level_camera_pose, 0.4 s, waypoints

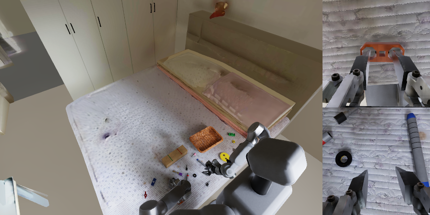R 370 1440 609, -36 87 34, 69 0 72, 41. L 152 1473 383, 0 100 0, 86 0 50, 31. Camera 1495, 0 73 69, 100 0 0
R592860402464587534569500572041 L538868346500600500586500550031

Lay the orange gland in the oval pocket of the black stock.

R592860402464587534569500572042 L539871345501600500586500550028
